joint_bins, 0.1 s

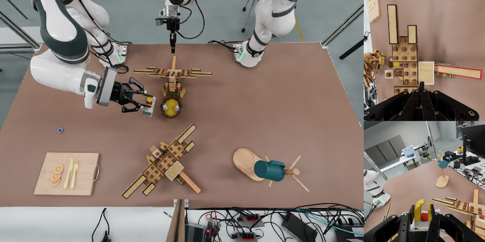R joints 11 4 12 -113 71 126 -85, 549 -115 409, 6 87 -49, 93 -23 -29, 39. L joints -66 12 -29 -121 49 121 -31, 95 -39 215, 55 -5 -83, -83 4 -56, 0. Camera 827 28 939, -34 -2 -94, 0 100 -2

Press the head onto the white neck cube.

130 125 130 122 137 128 130 0 128 128 128 128 128 128 128 0
